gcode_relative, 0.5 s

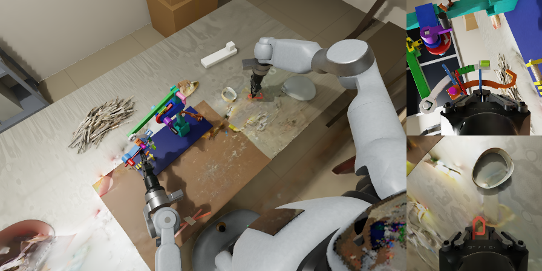R 565 -464 43, -1 -1 -100, 87 -50 0, 25. L 532 162 178, 98 -16 -11, -7 27 -96, 5. Camera 138 129 960, 36 -24 -90, -55 -83 0

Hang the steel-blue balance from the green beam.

T1 G91 G1 X0.0 Y0.0 Z0.0 A0.0 B0.0 C0.0 S0.0
T2 G91 G1 X0.6 Y0.3 Z-4.1 A-0.1 B0.0 C-0.4 S0.0
